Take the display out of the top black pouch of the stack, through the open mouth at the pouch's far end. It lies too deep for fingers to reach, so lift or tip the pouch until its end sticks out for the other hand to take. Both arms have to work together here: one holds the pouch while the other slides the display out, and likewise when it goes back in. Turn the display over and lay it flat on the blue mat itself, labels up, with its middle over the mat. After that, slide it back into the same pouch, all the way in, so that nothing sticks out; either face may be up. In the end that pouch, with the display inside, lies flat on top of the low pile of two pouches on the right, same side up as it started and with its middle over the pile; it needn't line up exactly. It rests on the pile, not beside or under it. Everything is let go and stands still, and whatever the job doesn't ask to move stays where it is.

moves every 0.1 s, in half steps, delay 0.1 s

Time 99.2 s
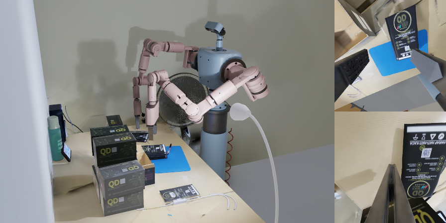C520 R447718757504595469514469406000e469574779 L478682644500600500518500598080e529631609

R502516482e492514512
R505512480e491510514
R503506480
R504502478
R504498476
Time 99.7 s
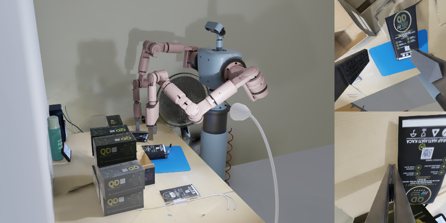C520 R448721752504595469513469406000e468576779 L478682644500600500518500598080e529631609

R504496476
R505494474e503496499
R505494474e501496503
R503492474
R502494475
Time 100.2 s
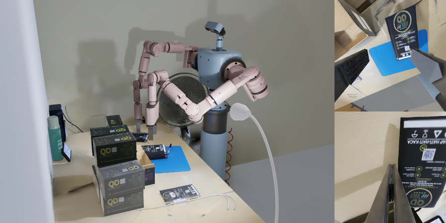C520 R449721745504595470513469406000e469576776 L478682644500600500518500598080e529631609

R504496476
R504496478
R502498484e497500508
R501500490e492500516
R502498494
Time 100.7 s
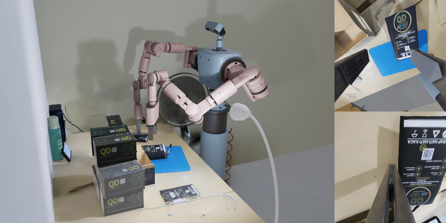C520 R450720740505595470514469406000e470576774 L478682644500600500518500598080e529631609

hold
hold
hold
hold
R499500504
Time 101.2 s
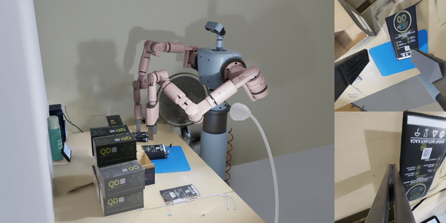C520 R450720740505595470514469406000e470575775 L478682644500600500518500598080e529631609

R497498509
R497484520
R496472530
R494452534500498500514
R493438536500498500514
R490434533500500500540e513442530
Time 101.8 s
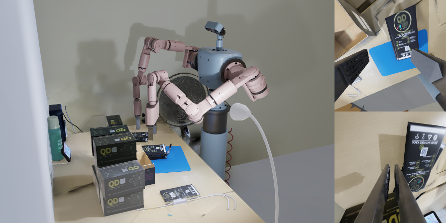C520 R449712746505595469515469406011e471569779 L478682644500600500518500598080e529631609

R491434526500502500540e515444529
R493452519499498502532
R496470511499498502519
R498486506500500500505
R499496502
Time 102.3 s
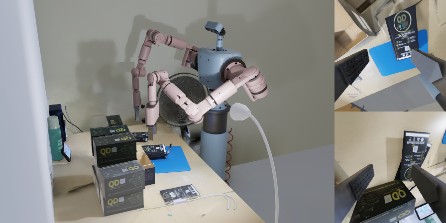C520 R448700751504595469515469406070e474558784 L478682644500600500518500598080e529631609

hold
hold
hold
hold
hold
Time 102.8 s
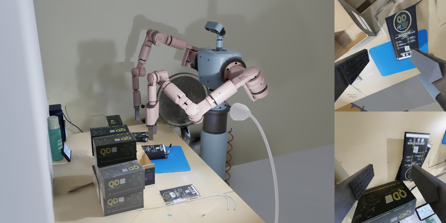C520 R448700752505595469514469406070e474558784 L478682644500600500518500598080e529631609

hold
hold
hold
hold
hold
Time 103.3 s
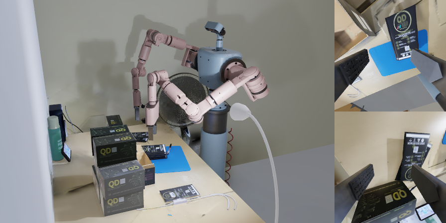C520 R448700752505595469514469406070e474558784 L478682644500600500518500598080e529631609

hold
hold
hold
hold
hold
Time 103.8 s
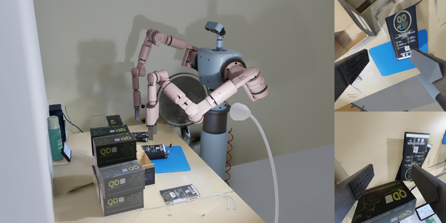C520 R448700752505595469514469406070e474558784 L478682644500600500518500598080e529631609

done
